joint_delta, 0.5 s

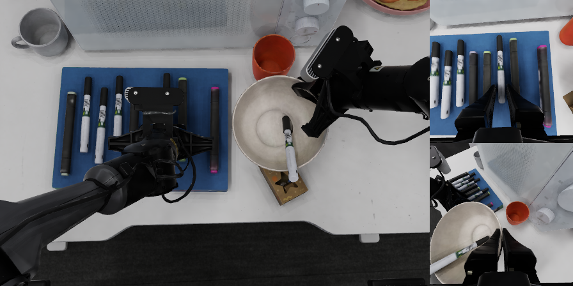R joints 8 91 -52 50 39 -82, 336 -149 148, 30 55 -78, 82 -57 -8, 6. L joints -52 110 -54 40 30 -81, 290 72 49, 42 1 -91, -3 -100 -3, 21. Camera 84 -9 856, 23 0 -97, -2 -100 0

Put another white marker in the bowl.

R500500500500500500494 L499514501522489467479
